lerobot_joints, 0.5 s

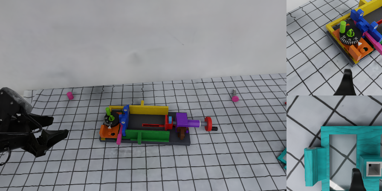R joints -41 101 -53 24 45 -96, 263 -461 46, 21 15 -97, 59 -81 1, 43. L joints 34 66 -39 -60 62 99, 275 273 206, 60 -50 -63, -63 -77 0, 59. Camera 24 39 577, 69 2 -72, -1 -100 -4
{"right_j1.pos": -41.1, "right_j2.pos": 100.7, "right_j3.pos": -52.8, "right_j4.pos": 23.7, "right_j5.pos": 45.3, "right_j6.pos": -96.4, "right_grip.pos": 43, "left_j1.pos": 34.3, "left_j2.pos": 66.2, "left_j3.pos": -38.6, "left_j4.pos": -59.5, "left_j5.pos": 62.1, "left_j6.pos": 99.4, "left_grip.pos": 59}

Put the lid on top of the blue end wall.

{"right_j1.pos": -39.8, "right_j2.pos": 103.8, "right_j3.pos": -51.0, "right_j4.pos": 26.2, "right_j5.pos": 41.2, "right_j6.pos": -98.6, "right_grip.pos": 42, "left_j1.pos": 34.3, "left_j2.pos": 66.2, "left_j3.pos": -38.6, "left_j4.pos": -59.5, "left_j5.pos": 62.1, "left_j6.pos": 99.5, "left_grip.pos": 60}
